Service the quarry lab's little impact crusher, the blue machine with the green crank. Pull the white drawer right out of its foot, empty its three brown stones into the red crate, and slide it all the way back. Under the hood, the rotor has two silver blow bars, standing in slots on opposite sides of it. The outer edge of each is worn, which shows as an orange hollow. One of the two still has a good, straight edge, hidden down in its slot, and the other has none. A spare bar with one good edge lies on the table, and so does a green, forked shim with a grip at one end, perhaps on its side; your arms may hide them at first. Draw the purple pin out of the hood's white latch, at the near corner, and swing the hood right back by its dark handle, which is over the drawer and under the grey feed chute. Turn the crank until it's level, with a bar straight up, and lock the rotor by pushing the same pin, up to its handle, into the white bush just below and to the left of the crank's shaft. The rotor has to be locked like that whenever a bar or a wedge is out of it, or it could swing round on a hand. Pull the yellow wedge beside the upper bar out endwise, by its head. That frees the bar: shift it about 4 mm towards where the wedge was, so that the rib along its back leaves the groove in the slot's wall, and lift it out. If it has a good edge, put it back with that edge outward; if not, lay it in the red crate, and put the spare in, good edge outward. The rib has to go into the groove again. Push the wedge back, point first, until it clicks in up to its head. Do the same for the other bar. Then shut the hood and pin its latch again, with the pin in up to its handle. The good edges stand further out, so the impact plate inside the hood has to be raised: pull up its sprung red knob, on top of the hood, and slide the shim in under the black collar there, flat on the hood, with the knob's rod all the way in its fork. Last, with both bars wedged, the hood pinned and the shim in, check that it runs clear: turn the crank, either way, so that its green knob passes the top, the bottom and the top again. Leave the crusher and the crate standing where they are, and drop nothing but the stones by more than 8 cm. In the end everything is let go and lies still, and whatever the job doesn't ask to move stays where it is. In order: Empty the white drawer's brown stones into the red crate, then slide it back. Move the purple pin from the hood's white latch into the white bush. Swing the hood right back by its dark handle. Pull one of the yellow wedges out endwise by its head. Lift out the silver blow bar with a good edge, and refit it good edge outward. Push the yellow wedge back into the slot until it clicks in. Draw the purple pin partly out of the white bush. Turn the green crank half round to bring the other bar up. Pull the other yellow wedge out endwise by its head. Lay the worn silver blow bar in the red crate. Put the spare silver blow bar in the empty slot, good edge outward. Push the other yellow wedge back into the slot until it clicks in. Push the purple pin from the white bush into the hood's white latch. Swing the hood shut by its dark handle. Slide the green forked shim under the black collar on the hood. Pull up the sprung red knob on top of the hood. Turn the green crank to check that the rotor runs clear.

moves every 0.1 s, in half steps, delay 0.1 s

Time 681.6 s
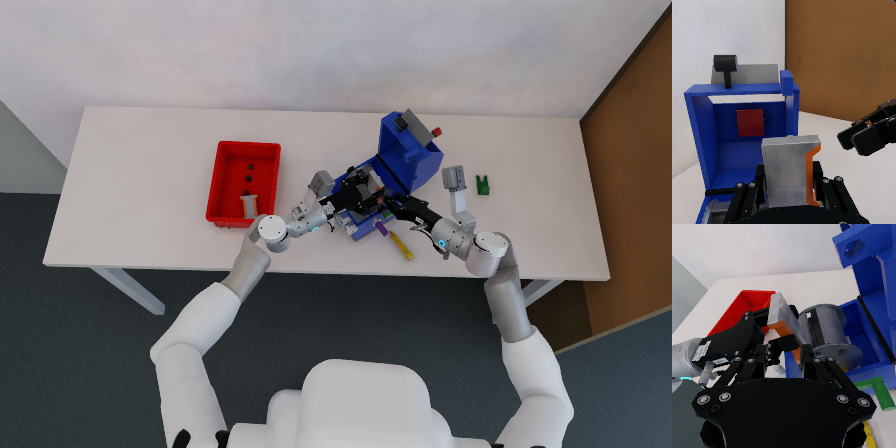C566 R532749389442543569419467452029e606752279 L527757400587501549549511414041e426746301

R482480522525486444500 L486500523576496547490
R475496532519490460500 L484502522576496547490
R468514543510494475500 L486500519576496547490
R471522537503498488500e487476537 L486500521576496547490
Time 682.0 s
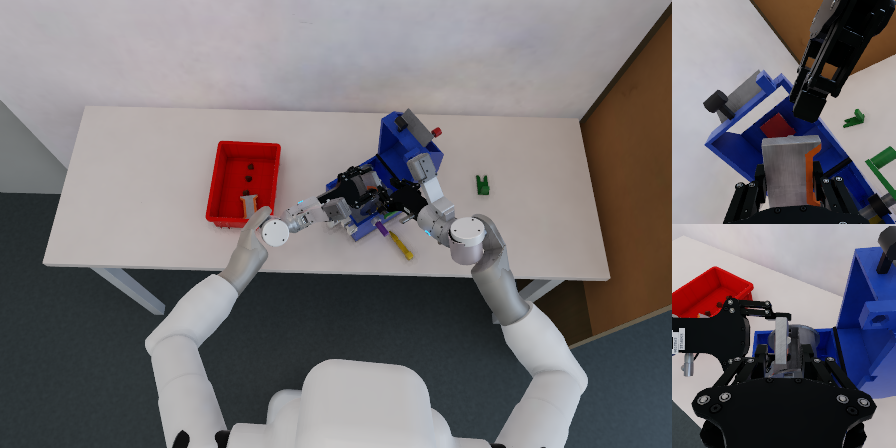C566 R528748395451550571417499444029e607744290 L525757404585502553536572440041e425741304

R477518530e492480525 L486500521578496547490
R491514517 L486500521570496544490
R499506506 L486500519564496541490
L487498515545498528490
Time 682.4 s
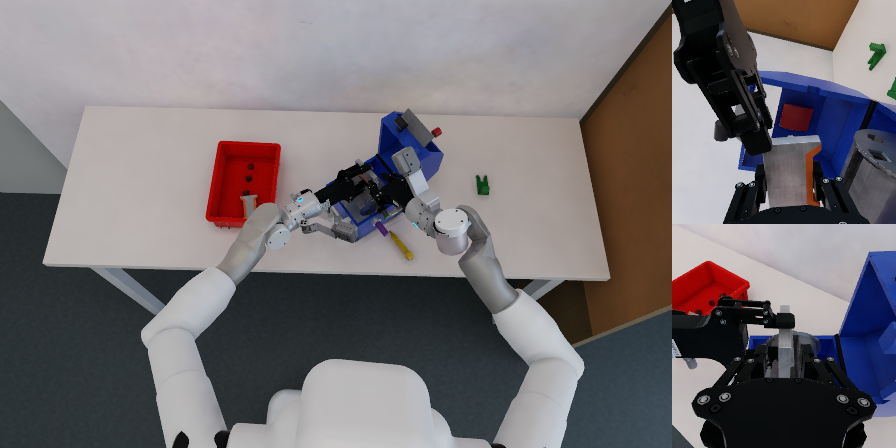C566 R524750399452551571417500444029e606741294 L523757408583500556507599489041e425737307

L491500509525498516490
L495498507513498507490
L496500504
L496498502
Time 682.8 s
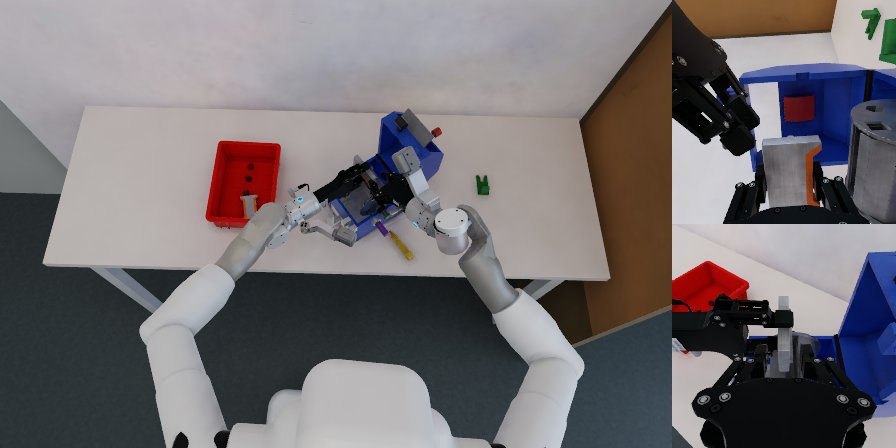C566 R525750399452551571417500444029e606741294 L521758409583500556500600500041e424736308

hold
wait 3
R491508511500498500500
R484516524500496500500
R482520528
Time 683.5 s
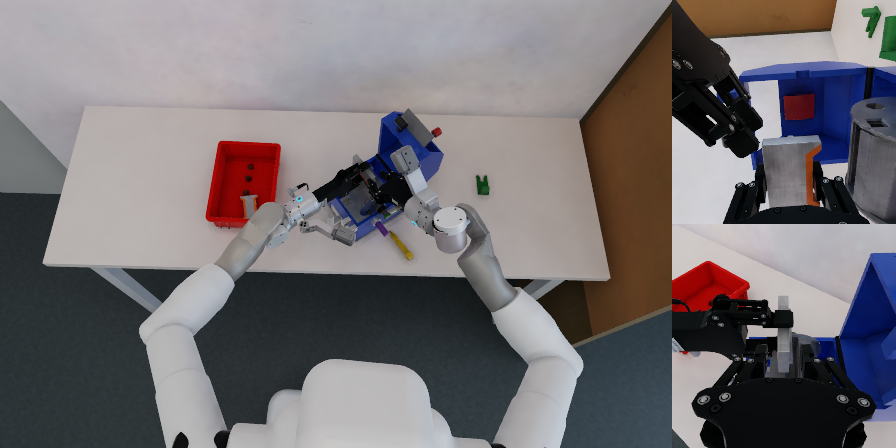C566 R523752401450550571418500442029e604741295 L521758409583500556500600500041e424736308

R484518527
R489510515
R496502504
R500500502500500500471
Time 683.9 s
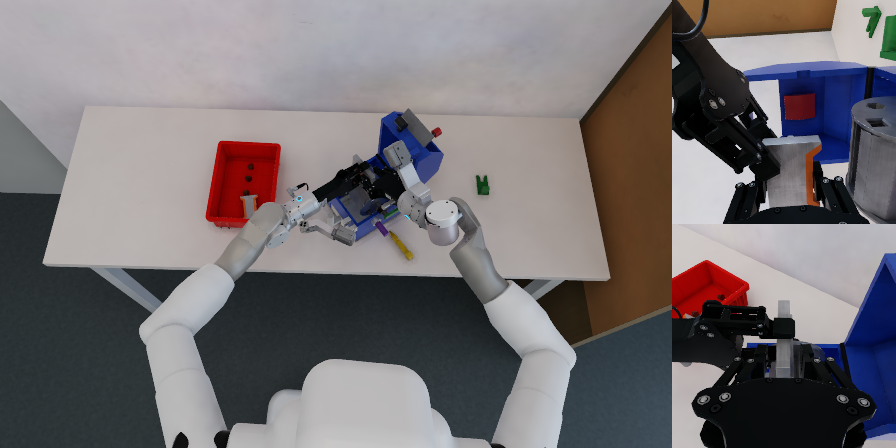C566 R521754404450551571418500442029e602740298 L521758409583500556500600500041e424736308

R500500502500500500471
R500500500500500500484
R502500502500500500489
R502500502500500500489 L500502500500500500515
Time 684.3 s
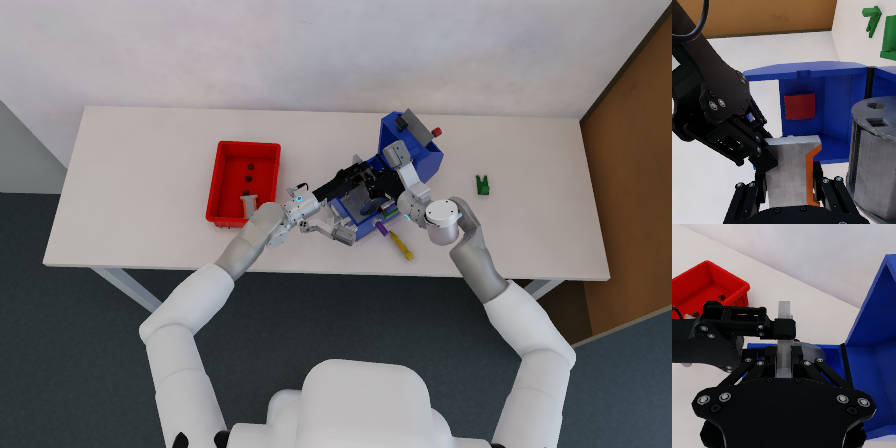C566 R520754405450551570419500442012e602740298 L521757409583500556500600500041e424736308

R502500502500500500489 L500502500500500500515
L500500500500500500513
hold
hold
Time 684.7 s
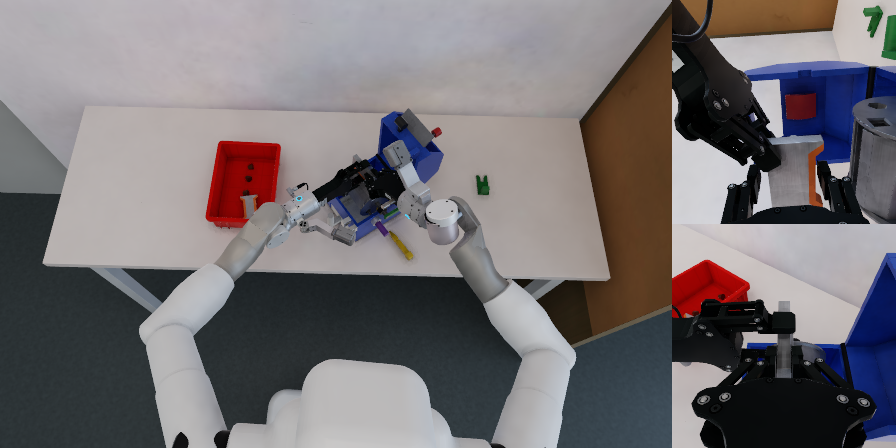C566 R521755405450551570419500442012e602740298 L521757409583499556501600500054e424736308

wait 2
L489502491
L476502484
R506502499504500504490 L460510473492498497500
R512504501509502507490 L453512466483498491500
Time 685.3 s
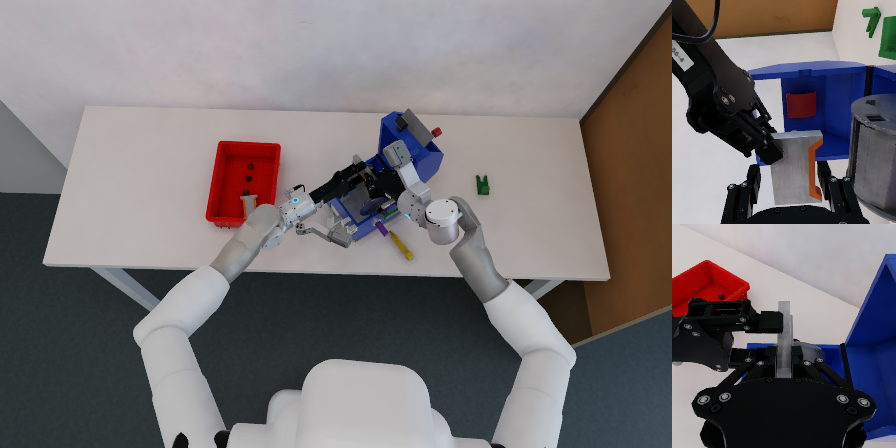C566 R521754405449549571419500442012e603740296 L517757407582499557502600499054e420736305

R520518498509504511490 L465522469464496481500
R522524498511504515490 L482526476449494472500
R516530497507502509490 L492532475437492465500
R506532495 L490536475428490460500
